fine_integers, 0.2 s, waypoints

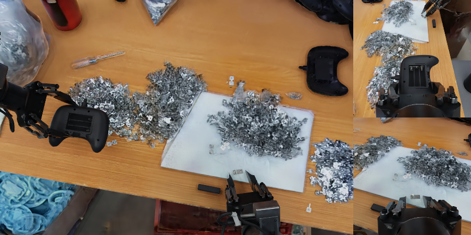R 380 -139 15, 67 23 -70, 32 -95 0, 34. L 421 225 75, 3 -64 -76, -100 -5 0, 67. Camera 164 -43 1038, 30 5 -95, 18 -98 0
38024,-13888,1549,-27496,-4554,-11504,3441,42077,22519,7479,18629,-17750,6791,6666

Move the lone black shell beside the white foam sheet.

38025,-13874,1559,-27563,-4555,-11411,3376,39872,25282,7340,18464,-17877,6721,5976
